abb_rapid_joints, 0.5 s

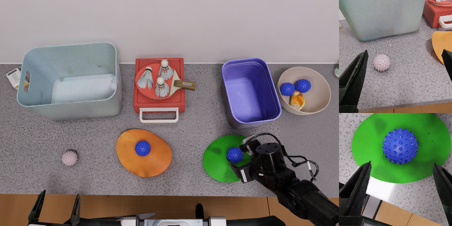R joints 23 78 -37 12 -1 0, 244 -229 126, 46 20 -87, 39 -92 0, 74. L joints -1 2 -1 0 -5 5, 130 316 181, 99 -9 -11, -10 -99 -7, 95. Camera 121 6 873, 36 0 -93, 0 -100 0
T_ROB_R: MoveAbsJ [23.3,77.8,-36.7,12.2,-1.4,0.1], vmax, fine, tool0;
T_ROB_R: g_MoveTo 73.9;
T_ROB_L: MoveAbsJ [-0.7,2.2,-1.0,-0.5,-4.8,5.0], vmax, fine, tool0;
T_ROB_L: g_MoveTo 95.0;

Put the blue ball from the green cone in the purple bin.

T_ROB_R: MoveAbsJ [23.5,84.3,-33.6,3.2,-1.7,0.3], vmax, fine, tool0;
T_ROB_R: g_MoveTo 74.0;
